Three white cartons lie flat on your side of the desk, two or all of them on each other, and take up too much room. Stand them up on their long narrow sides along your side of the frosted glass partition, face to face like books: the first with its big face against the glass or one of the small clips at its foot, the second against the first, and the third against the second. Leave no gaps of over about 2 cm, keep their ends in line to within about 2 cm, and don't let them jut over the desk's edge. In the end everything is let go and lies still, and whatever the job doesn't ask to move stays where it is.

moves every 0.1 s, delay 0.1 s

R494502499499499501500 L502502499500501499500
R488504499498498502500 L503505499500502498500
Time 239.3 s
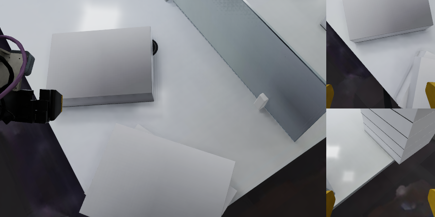C567 R629647292511555583599498488093 L421646319507588547599499487093

R474510497497495504500 L507510497501505495500
R461514495495493506500 L512512496503507493500
R456513493495493506500 L514508496505508492500
R454511491495492506500 L515504496507509491500
R453513490494493506500 L516504497507510490500
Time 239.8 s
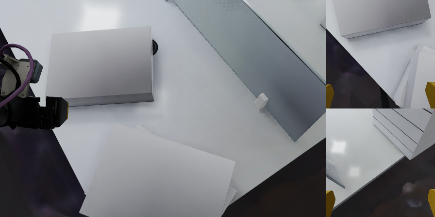C567 R618651292503558581600502495093 L424653318513588545598494483093

R450517490493492508500 L517507496507511490500
R462513492494494507500 L515503498506509492500
R464513490494495508500 L515502498507510492500
R462514490493495508500 L516502499507510491500
R453518489492493509500 L517507496506511490500
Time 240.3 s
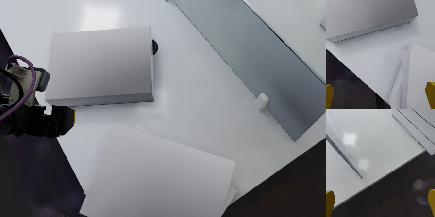C567 R604656291491563577600507506093 L427658316524586545596486475093

R464512490494496508500 L515502497506509491500
R465512489494497508500 L515502497506510491500
R463514489493496509500 L516502497507510490500
R455517488492494509500 L518506495507511489500
R467512489493496508500 L515502496506509491500
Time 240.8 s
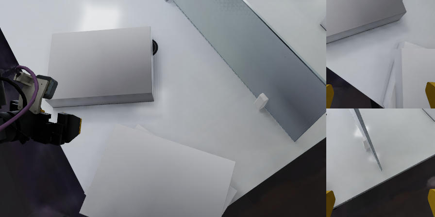C567 R588662289478566572598515516093 L431664314536583543592478467093

R468511488493497508500 L516501497507510491500
R466513488492497508500 L517501497507510490500
R456517486491494509500 L518506494506511489500
R467512488493496507500 L515502495506510490500
R470511489494498507500 L516502496507510490500
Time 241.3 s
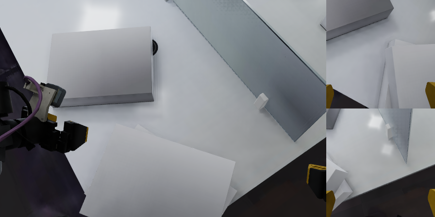C567 R573667286465569563594524526093 L435669312546579540586471459093

R468512490494497507500 L517502495507511489500
R459514489493495508500 L519505493507512488500
R473507494496498506500 L515500495506509490500
R475506496497499506500 L516500495507509490500
R472507497497498507500 L517501495507510489500
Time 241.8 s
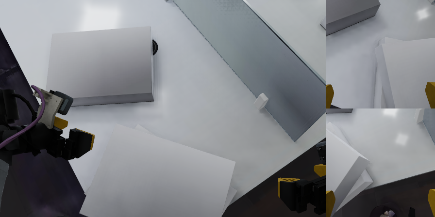C567 R561672283455572553589533531093 L439673311556574538580465451093

R462510494496495507500 L518505493506511488500
R473505497498498506500 L515501495506509490500
R474504498498499506500 L515500495506509489500
R471505498498499507500 L516502495506510488500
R463507495497496508500 L517505493505511488500
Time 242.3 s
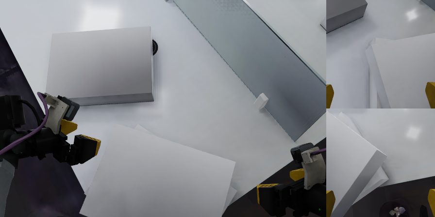C567 R545678279444572542582542538093 L443678308566568533571459443093

R472504498498498506500 L515502494505509489500
R477502501499500506500 L514501495505508489500
R479502503499500506500 L513501495504508490500
R478504500499499505500 L513501495503507490500
R480503501499499505500 L512500496503507490500
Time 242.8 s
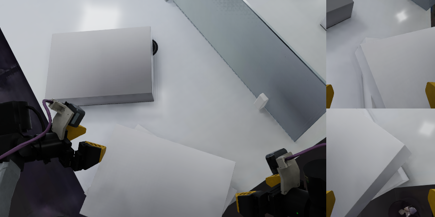C567 R536681276438570536578548541093 L446682307572563530565457437093

R483501502500500504500 L512500496503506491500
R486500503500500504500 L511499496503506491500
R490498503501501503500 L510497496502505492500
R491498502500501503500 L509496496502505493500
R491499501 L509497495502505493500
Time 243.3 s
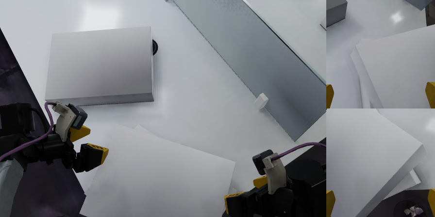C567 R532683276435569533575551542093 L447683307575560529561455435093

R490500501500500502500 L509498495501505493500
R490502501500500502500 L509499494501504492500
R492501501 L509498495501504492500
R495499502 L508496495501504493500
R497498503 L508494496501503494500
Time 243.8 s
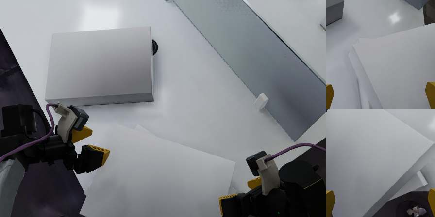C567 R529684275434568531574552543093 L448684306576559528559455433093

R498497503 L507494496501503494500
R498498502 L507494496501503494500
R498498502 L507494496501503494500
R498498502 L507494496501503494500
R498498502 L507494496500503494500
R498498502 L507494496500503494500
R498498502 L507494496501503494500
R499498501 L507494496501503494500
R499499501 L507494496501503494500
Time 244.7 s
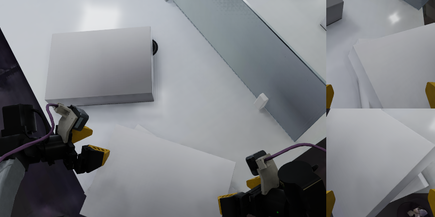C567 R528683276434568533574552542093 L448684306576558528559455433093

L507494496501503494500
L507494496501503494500
L507494496501503494500
L506495496500502495500
L505497496499502496500
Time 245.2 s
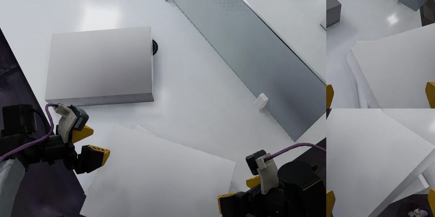C567 R528683276434567533574552542093 L449683306579555528557454432093

L503498497
L502499497
L502500498
L501500498
L501500498
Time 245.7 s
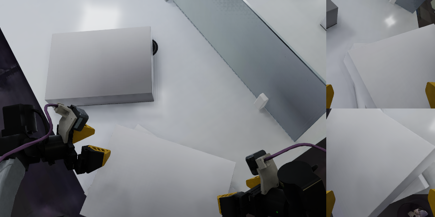C567 R528683276434567533574552542093 L449683306579554527555454431093

L501500498
L501500498
L501500498
L501500498
R499506500 L502505497497500500500
R499512499 L503511497496500500500
R497526499 L505523496492500502500
R496534500 L506533496489499503500
R496525502 L504528499490498504500
R493522505502500502500 L503529500491497506500
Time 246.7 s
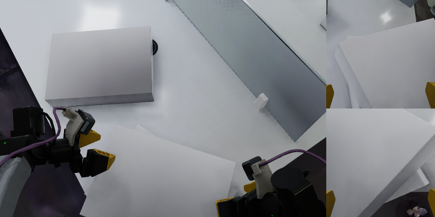C567 R528695274435570530575552541093 L452691303581556520553447434093

R489520508504500503500 L503530502491497507500
R486517508503500503500 L507526500492497506500
R483509509503501502500 L509520499494497506500
R482499511503501502500 L511509499498496504500
R483498511502501502500 L512504499499496503500
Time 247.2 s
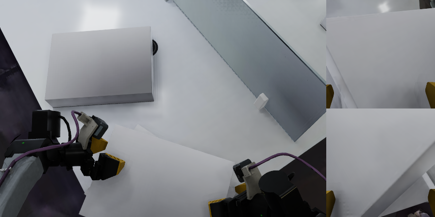C567 R522701275432567530572554544093 L457698302579560514554444438093

R484490511504500504500 L512498496498498500500
R483482512507498506500 L513495492496500496500
R479472512510496509500 L515492487494503491500
R476464514513494511500 L517489482493505489500
R476457514513495512500 L518484482495506488500
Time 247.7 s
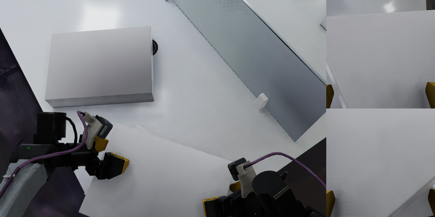C567 R521701276432566531572554543093 L457699303576562518558446439093

R476452514514495512500 L518478484496507488500
R476440514514496513500 L519467487499508487500
R475427514515497514500 L520455489502509486500
R476428514515496514500 L520457489502509486500
R476433514516495515500 L520462488501509486500
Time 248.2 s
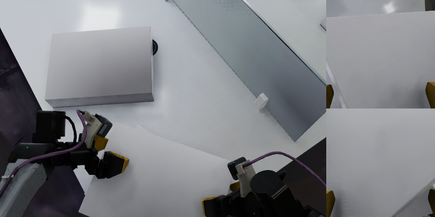C567 R520697277434567534574553541093 L458694304577561519558448437093

R476427512516495516500 L520458487503510485500
R476431511515495516500 L520461486501510486500
R476418511516496517500 L520450489504511485500
R476424511516495517500 L520456488503511486500
R476431510516495517500 L520462486502510486500
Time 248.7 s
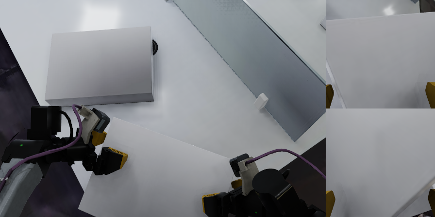C567 R520690277435567536575553539093 L458688306578560520556450434093

R476426509516495517500 L520458485503511485500
R476430508515495516500 L519461484502510486500
R476432509515494516500 L519463484502510486500
R476424509516495517500 L519456486504511485500
R476428509516495517500 L519459485503511486500
